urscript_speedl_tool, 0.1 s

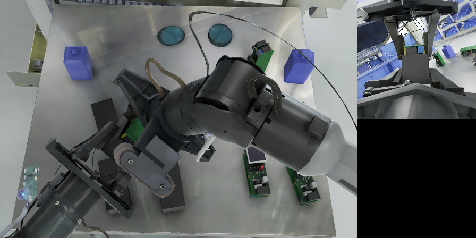R -40 501 219, -43 87 26, 72 50 -48, 34. L -75 532 199, 60 -1 80, 66 57 -49, 41. Camera 712, 2 91 41, 100 -2 0

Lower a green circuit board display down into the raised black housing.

speedl(in_tool([-0.003, -0.006, 0.004, 0.09, -0.11, 0.03]), a=5) # right
rq_move(255) # right
speedl(in_tool([0.000, 0.000, 0.000, 0.00, 0.00, 0.00]), a=5) # left
rq_move(255) # left
